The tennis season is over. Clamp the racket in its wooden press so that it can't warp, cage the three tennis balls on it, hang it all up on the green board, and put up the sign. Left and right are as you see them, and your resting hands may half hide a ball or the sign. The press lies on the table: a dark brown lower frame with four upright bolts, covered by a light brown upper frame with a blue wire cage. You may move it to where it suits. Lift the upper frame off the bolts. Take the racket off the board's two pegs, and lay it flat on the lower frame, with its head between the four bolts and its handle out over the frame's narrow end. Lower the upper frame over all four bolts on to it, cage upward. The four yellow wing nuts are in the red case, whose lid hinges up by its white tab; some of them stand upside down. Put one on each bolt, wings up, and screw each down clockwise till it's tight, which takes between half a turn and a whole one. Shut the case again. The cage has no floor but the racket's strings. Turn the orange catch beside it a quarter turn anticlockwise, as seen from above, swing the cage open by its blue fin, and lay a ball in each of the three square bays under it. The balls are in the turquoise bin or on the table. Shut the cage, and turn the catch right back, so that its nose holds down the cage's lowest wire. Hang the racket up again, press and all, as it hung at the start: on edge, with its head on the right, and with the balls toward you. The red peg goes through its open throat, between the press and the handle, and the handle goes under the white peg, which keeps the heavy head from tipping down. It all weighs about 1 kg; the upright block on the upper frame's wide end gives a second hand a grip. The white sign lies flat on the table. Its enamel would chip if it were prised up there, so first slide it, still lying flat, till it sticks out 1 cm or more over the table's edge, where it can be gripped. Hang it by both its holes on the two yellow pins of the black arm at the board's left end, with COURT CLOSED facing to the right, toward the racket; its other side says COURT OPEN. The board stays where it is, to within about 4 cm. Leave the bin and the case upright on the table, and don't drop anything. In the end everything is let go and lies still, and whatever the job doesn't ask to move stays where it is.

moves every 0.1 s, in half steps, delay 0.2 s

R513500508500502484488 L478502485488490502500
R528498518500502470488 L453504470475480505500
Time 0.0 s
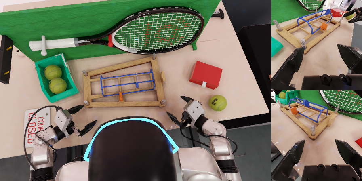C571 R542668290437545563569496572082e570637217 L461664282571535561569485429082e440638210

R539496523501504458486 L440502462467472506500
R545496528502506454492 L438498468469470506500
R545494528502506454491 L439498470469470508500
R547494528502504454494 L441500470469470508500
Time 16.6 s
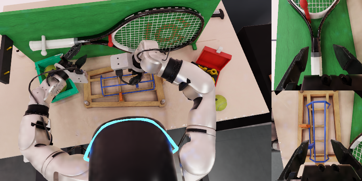C571 R498653315467594495487501599059e545610290 L456641338553508584496600493060e432628256

L506480503506502499500
L504484502
L501486504
L502490502
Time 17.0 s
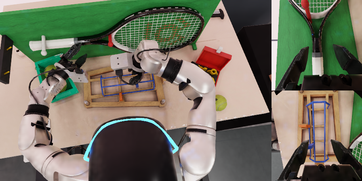C571 R498653315467594495487501599059e545610290 L456640338553507584496600494060e432628256

L502494502
hold
hold
hold
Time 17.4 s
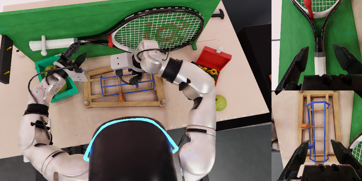C571 R498653315467594495487501599059e545610290 L456639338553506584496600495060e433627257

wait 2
R492520501 L512500520498500498500
R482538500500498498500 L524500537
R478552497 L526506548
R482554500 L521514545494498503500
R492538503 L513516528494498503500
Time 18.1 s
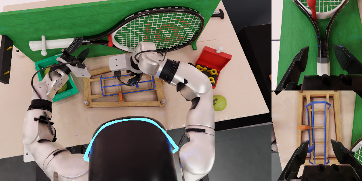C571 R495659314467594493487502599059e543612290 L461637345554504584499600496060e436628262

R496522503 L506516513
R500510502 L501512504
R500506500 L502506502
R500506500500500500460 L502504500500500500460
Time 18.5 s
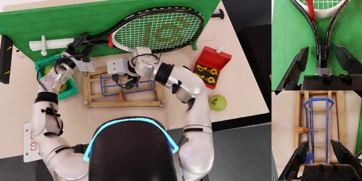C571 R494662315467594494487502599059e541615290 L462639348553506585498600494060e439627265

R500506500500500500460 L504502499500500500460
R500504500500500498460 L504502499500500502460
R500504500502500498460 L506500499500502500469
R500504500500500500460 L504500500500502500469
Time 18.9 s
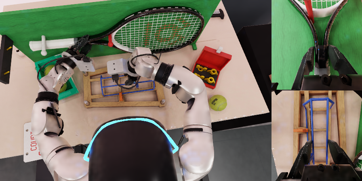C571 R494662315467594494487502599043e541615290 L462639348553506585497600494032e439627266

R500504500500500500460 L502500500500502500469
R521498480500498500490
R539492463502496500490
R553490446500494500490
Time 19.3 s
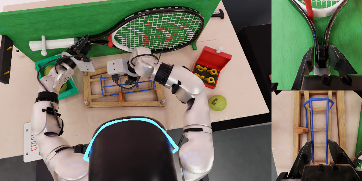C571 R494662314466594495487501599043e544615289 L462639348553506585497600494032e439627266

R554486440496494500490
R552484442496492501490
R551482444496492501490
R552482454498492502490
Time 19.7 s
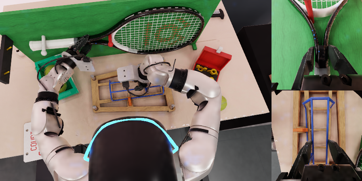C571 R507662306468595496485500599043e556615286 L462639348553506585497600494032e439627266

R543484459498492504490
R535486466498492504490
R515490476498494504490
R512490481498496502490
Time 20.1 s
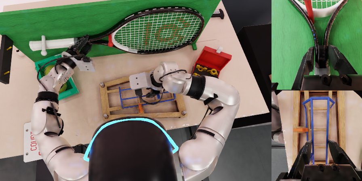C571 R516660300468595495482499598043e564614282 L462639348553506585497600494032e439627266

R516492486
R520492484496496501490
R516494486
R514494486
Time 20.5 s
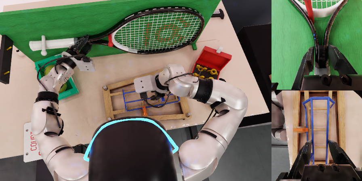C571 R519660299468595495481499598043e568613279 L462639348553506585497600494032e439627266

R514494486
R514494486
R514494488
R507494491
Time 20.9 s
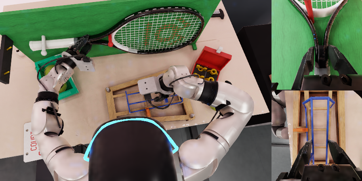C571 R521660297468595494480499598043e570612277 L462639348553506585497600494032e439627266

R503494492
R501496494
R501496494
R501496494
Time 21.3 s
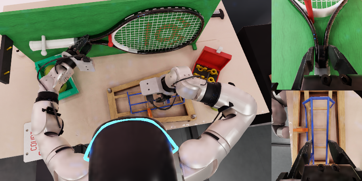C571 R522659297468595494480499598043e571612276 L462639348553506585497600494032e439627266

R501494494
R499496496
hold
hold
hold
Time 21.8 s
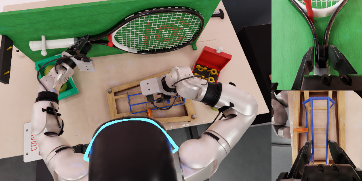C571 R522659297468594493480500598043e571611276 L462639348553506585497600494032e439627266

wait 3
R500484502
R502470502
R502460502
R501458504
R501460504
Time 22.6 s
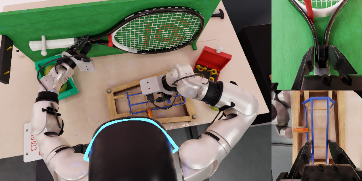C571 R522654296468594492479501598043e571609276 L462639348553506585497600494032e439627266

R501464504
R504460502
R504452502
R531458508502506500490
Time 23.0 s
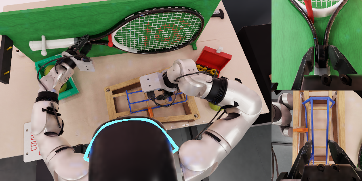C571 R522647296468594492478501598043e572605275 L462639348553506585497600494032e439627266

R559468513502510502490
R559482515502508502490
R557484513501512504490
R563482514501518506490
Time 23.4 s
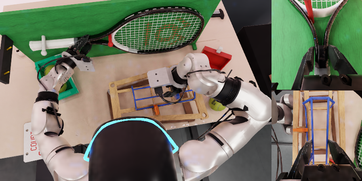C571 R530641297467594493483501599043e575601270 L462639348553506585497600494032e439627266

R563484514501522506490
R559484513503522508490
R567484514503528508490
R565486514503530506490
